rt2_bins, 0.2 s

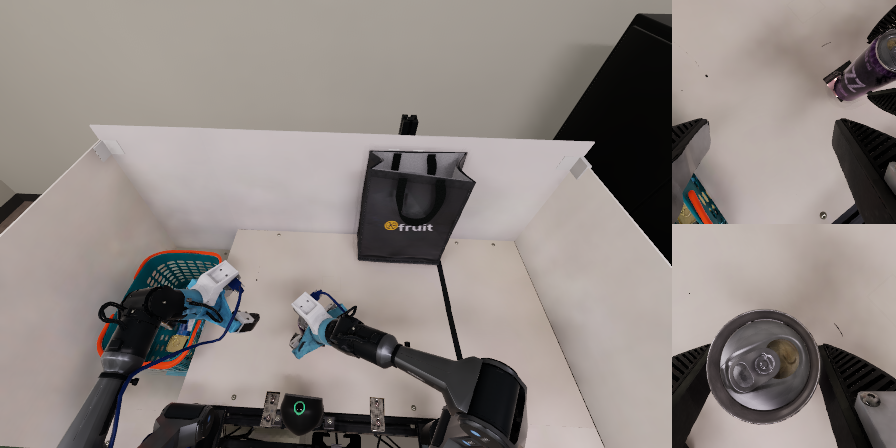R 224 43 114, 36 42 -83, 76 -64 1, 70. L 234 210 211, 41 -33 -85, -61 -79 0, 93. Camera -66 -39 886, 65 3 -76, 5 -100 1

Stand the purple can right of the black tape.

0 128 128 128 128 128 128 101 128 128 128 128 128 128 0
